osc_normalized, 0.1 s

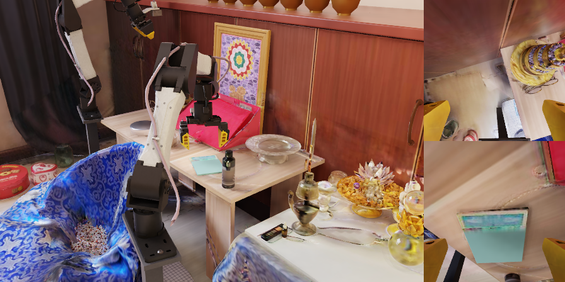R 268 -142 50, -4 -14 -99, 97 -24 -1, 94. L 279 502 300, 45 -3 -89, -1 -100 3, 94. Camera -177 -1232 560, 37 85 -39, 92 -40 0

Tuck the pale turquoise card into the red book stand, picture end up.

[-0.004, 0.002, -0.021, -0.002, 0.001, 0.007, -1.00, 0.000, 0.000, 0.000, 0.000, 0.000, 0.000, -1.00]
